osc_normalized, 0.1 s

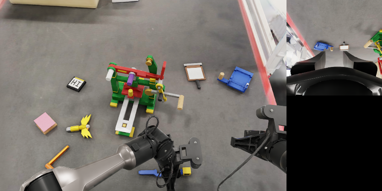R 278 -312 231, 61 -1 -79, 3 100 1, 34. L 244 -118 55, 0 -30 -95, 100 1 0, 36. Camera 22 -23 795, 56 0 -83, 1 -100 0

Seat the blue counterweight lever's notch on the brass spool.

[0.000, 0.000, 0.000, 0.000, 0.000, 0.000, 0.21, 0.002, -0.013, -0.035, 0.001, -0.010, -0.001, 0.18]
